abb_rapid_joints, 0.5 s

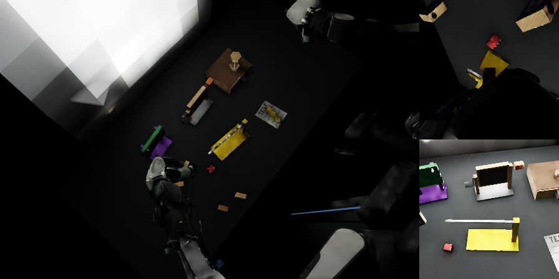R joints 2 -39 45 -61 -65 -13, 410 -369 191, 9 18 -98, 89 -46 0, 29, tips -48 -99 66, -48 -45 70, -30 -74 2, -42 -74 -12, -52 -71 -29. L joints 52 -37 65 -60 6 60, 408 236 127, -23 -77 -59, 86 12 -50, 14, tips 12 -89 76, 12 -48 77, 18 -73 14, 36 -72 6, 55 -70 -2. Camera 239 317 1011, 19 -21 -96, -76 -65 0
T_ROB_R: MoveAbsJ [2.2,-39.1,45.0,-60.9,-65.5,-13.1], vmax, fine, tool0;
T_ROB_R: g_MoveTo 28.9;
T_ROB_R: Set_thumb [-48.0,-99.3,65.9];
T_ROB_R: Set_index [-48.1,-44.5,70.5];
T_ROB_R: Set_middle [-29.9,-74.4,2.2];
T_ROB_R: Set_ring [-41.6,-73.6,-11.5];
T_ROB_R: Set_little [-52.2,-71.3,-29.4];
T_ROB_L: MoveAbsJ [52.3,-37.0,65.0,-59.5,5.8,59.8], vmax, fine, tool0;
T_ROB_L: g_MoveTo 14.2;
T_ROB_L: Set_thumb [11.8,-89.3,75.6];
T_ROB_L: Set_index [11.8,-47.8,76.7];
T_ROB_L: Set_middle [18.4,-73.0,14.5];
T_ROB_L: Set_ring [36.4,-72.3,5.6];
T_ROB_L: Set_little [55.3,-70.4,-1.8];

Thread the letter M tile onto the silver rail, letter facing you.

T_ROB_R: g_MoveTo 35.3;
T_ROB_R: Set_thumb [-48.0,-98.4,65.7];
T_ROB_R: Set_index [-48.1,-45.3,70.2];
T_ROB_L: MoveAbsJ [60.8,-34.1,51.5,-42.9,-20.8,54.9], vmax, fine, tool0;
T_ROB_L: g_MoveTo 0.0;
T_ROB_L: Set_thumb [11.8,-89.3,75.7];
